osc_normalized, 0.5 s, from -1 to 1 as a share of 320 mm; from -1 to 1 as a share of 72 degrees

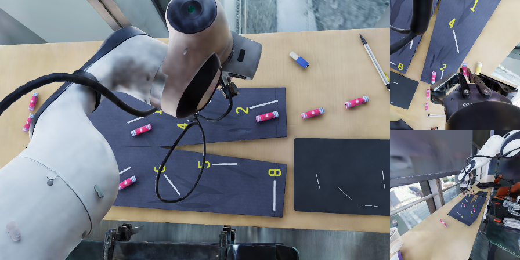R 709 -104 61, 4 -2 -100, 87 50 2, 13. Camera 454 -191 850, 17 18 -97, 5 -98 -17

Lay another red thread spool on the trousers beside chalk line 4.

[-0.106, 0.069, -0.080, 0.002, 0.021, 0.114, 0.99]
